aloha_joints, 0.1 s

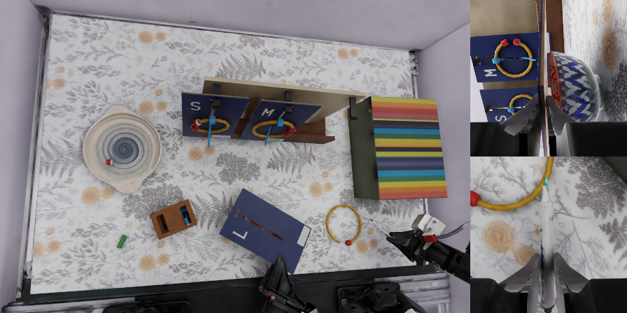R joints -35 66 38 -58 -36 -79, 179 -344 72, 39 44 -81, 72 -69 -2, 12. L joints -98 116 27 72 -66 75, 131 -18 74, 86 -49 -11, -9 7 -99, 4. Camera 315 218 702, 12 -19 -97, -1 -98 19
[-1.703, 2.022, 0.472, 1.250, -1.158, 1.308, 0.04, -0.615, 1.159, 0.667, -1.004, -0.623, -1.385, 0.13]

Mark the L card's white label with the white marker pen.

[-1.702, 2.010, 0.473, 1.256, -1.157, 1.306, 0.00, -0.329, 1.152, 0.809, -1.101, -0.479, -1.028, 0.00]
